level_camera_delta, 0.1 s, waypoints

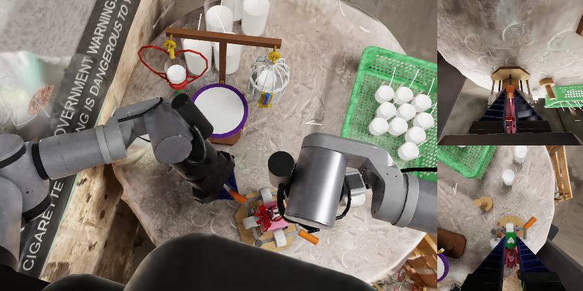R 177 744 112, 21 98 4, 23 0 -97, 25. L 33 820 152, 43 87 -25, 50 0 87, 16. Camera 914, 0 95 32, 100 0 0

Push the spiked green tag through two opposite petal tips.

R492500498500500500489 L500501500499501500488
